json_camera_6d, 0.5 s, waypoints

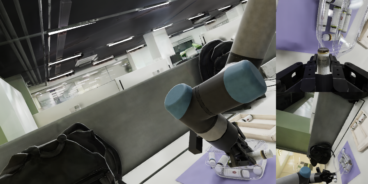R 309 178 525, 76 56 33, 25 -72 65, 22. Camera 435, -40 -91 -7
{"arm": {"position": [0.309, 0.178, 0.525], "rotation": [-0.604, 0.412, 0.682, 0.247, -0.717, 0.652], "gripper": 0.022}}

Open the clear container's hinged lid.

{"arm": {"position": [0.313, 0.087, 0.558], "rotation": [-0.640, 0.261, 0.722, 0.304, -0.777, 0.551], "gripper": 0.000}}
